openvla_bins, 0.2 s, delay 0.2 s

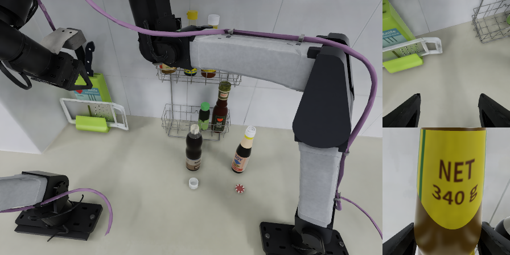R -76 -269 520, -1 -60 80, 100 -6 -3, 53. L -276 -110 456, 20 19 96, 93 28 -25, 54. Camera 548, 4 -72 -69

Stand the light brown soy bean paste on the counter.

128 125 125 129 128 129 97 128 128 128 128 128 128 154
